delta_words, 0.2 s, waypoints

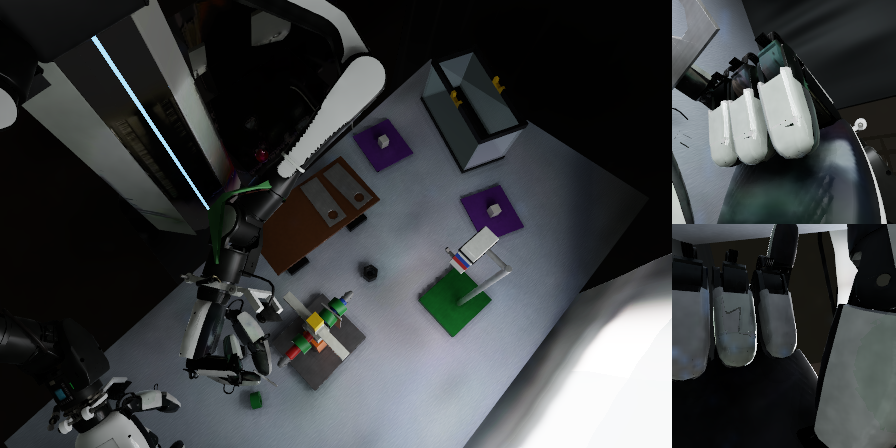R -269 783 -59, 75 63 19, -24 0 97, 44, tips 39 102 69, 40 34 75, 23 74 8, 39 72 -5, 53 72 -17. L -119 713 20, 44 77 -47, -62 -12 -78, 1, tips 32 -87 67, 31 -58 69, 19 -74 9, 32 -73 -5, 47 -73 -20. Camera 857, 0 93 36, 100 0 0

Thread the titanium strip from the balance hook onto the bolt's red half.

R right 0 tipaway 0 open 4t500499500i500500500 L right 6 down 4 away 5 cw 1 close 1t500500500i500500500
